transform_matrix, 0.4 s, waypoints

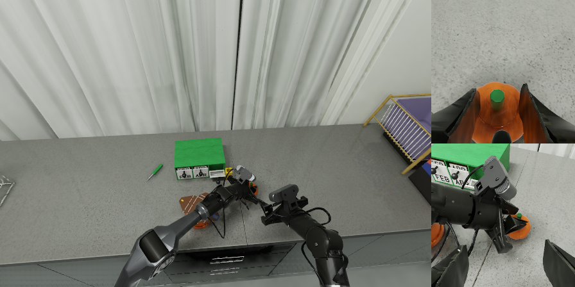R 264 -226 218, 79 31 -53, 37 -93 0, 62. L 405 -206 67, 52 -62 -58, -77 -64 0, 32. Camera -50 -27 854, 66 -4 -75, -7 -100 0
right matrix: 0.493 0.369 0.788 0.264 0.200 -0.929 0.310 -0.226 0.847 0.005 -0.532 0.218; gripper: 0.062
left matrix: 0.371 -0.769 0.521 0.405 -0.449 -0.639 -0.624 -0.206 0.813 -0.002 -0.583 0.067; gripper: 0.032

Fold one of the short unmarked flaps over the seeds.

right matrix: 0.502 0.372 0.781 0.264 0.201 -0.928 0.313 -0.225 0.841 0.000 -0.541 0.219; gripper: 0.000
left matrix: 0.364 -0.769 0.525 0.405 -0.450 -0.639 -0.624 -0.206 0.816 -0.009 -0.578 0.067; gripper: 0.034
